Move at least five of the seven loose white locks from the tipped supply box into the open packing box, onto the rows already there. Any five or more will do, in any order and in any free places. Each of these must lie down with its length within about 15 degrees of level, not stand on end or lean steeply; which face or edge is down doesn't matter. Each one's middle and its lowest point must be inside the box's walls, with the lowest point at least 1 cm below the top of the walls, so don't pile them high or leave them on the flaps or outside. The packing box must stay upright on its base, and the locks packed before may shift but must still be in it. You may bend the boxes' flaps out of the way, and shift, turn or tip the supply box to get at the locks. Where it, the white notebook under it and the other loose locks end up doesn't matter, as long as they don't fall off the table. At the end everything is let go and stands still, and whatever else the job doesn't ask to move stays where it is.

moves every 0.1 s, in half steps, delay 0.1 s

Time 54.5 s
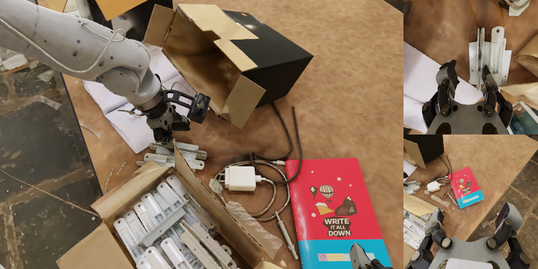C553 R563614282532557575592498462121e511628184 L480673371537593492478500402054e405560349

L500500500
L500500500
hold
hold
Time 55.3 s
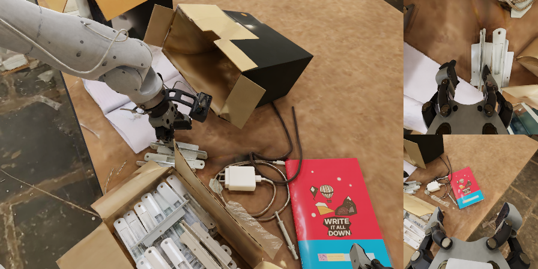C553 R563614282532557575592498462121e511628184 L482672373537592491477500403055e406562349

L500506516
L498506514
L495500504
L497492500
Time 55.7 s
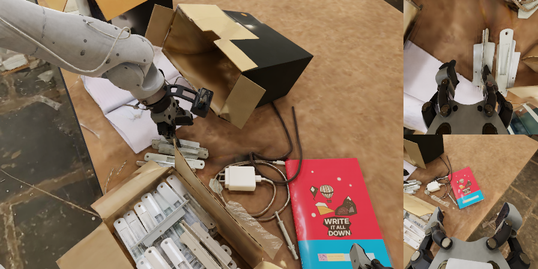C553 R563614282532557575592498462121e511628184 L482672376537592492478500403055e406563349

L495492484
L494494477
L493498478
L495502484e487496506
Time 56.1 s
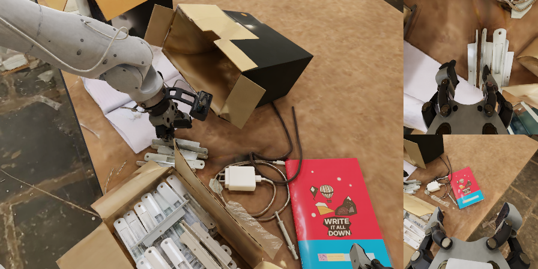C553 R563614282532557575592498462121e511628184 L481672372537593491477500403055e405561349

L496504488e487500506
L498506488
L498508494
L497512500
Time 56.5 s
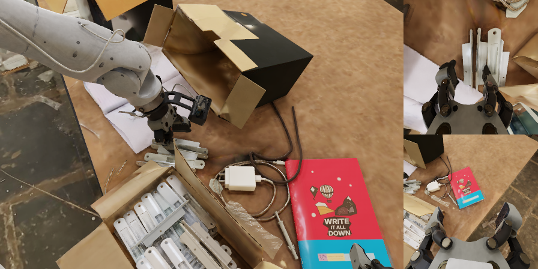C553 R563614282532557575592498462121e511628184 L481673370537593492477500403055e404561350

L500512500
L497516500
L495520497
L493520495
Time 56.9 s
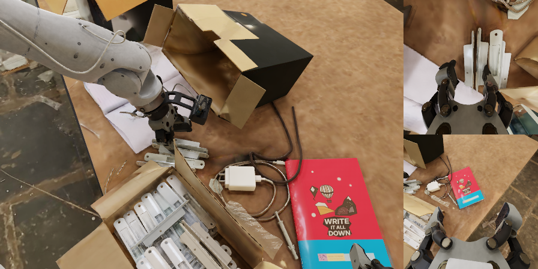C553 R563614282532557575592498462121e511628184 L482673371538592492478500402056e404562350

L491520495
L489520493
L488520492
L488520492
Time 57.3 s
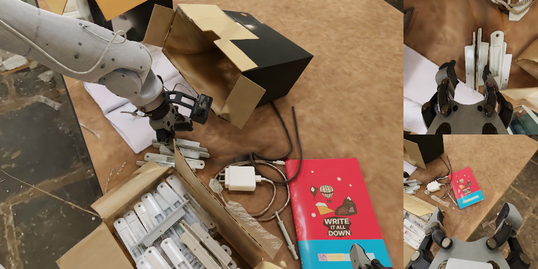C553 R563614282532557575592498462121e511628184 L482673371538592492478501402056e405562350

L488520492
L488520492
L488520492
L490506497
L491494502
L492486499
L496480498
L500484500
L498494501
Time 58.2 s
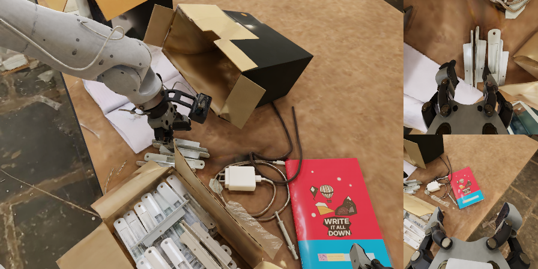C553 R563614282532557575592498462121e511628184 L481671371537593491477500403055e404560350

hold
hold
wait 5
L498500497
L494502492
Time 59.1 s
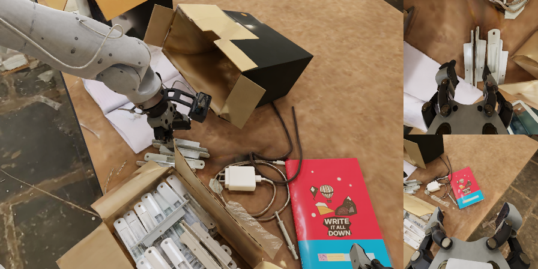C553 R563614282532557575592498462121e511628184 L481670370537593492478500403055e403560350

L494502492
L499506496
L504508499
L504512499
